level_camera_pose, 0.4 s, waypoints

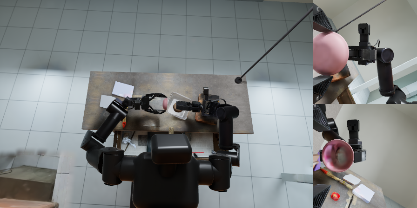R 123 1115 367, -99 7 10, 11 85 51, 98. L 75 1118 373, 99 9 -3, -7 49 -87, 83. Camera 1312, 1 95 32, 100 -1 0
R531779342401507510511585551098 L519779343599509497493549413083

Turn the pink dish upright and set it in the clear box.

R528778342400503507506586550098 L520779343600503495494550413066
